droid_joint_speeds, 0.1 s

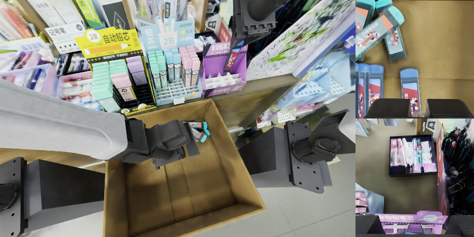R joints -32 80 67 -43 18 24, 298 -251 292, 62 3 -78, 6 -100 0, 27. L joints -13 127 67 -10 0 2, 65 5 36, 6 -35 -93, -99 -12 -2, 0. Camera -42 -28 519, 48 -7 -88, -14 -99 0

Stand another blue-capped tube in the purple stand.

[-0.01, 0.00, -0.01, 0.01, -0.01, -0.01, 0.77, 0.11, 0.23, 0.33, -0.37, 0.05, 0.13, 0.45]
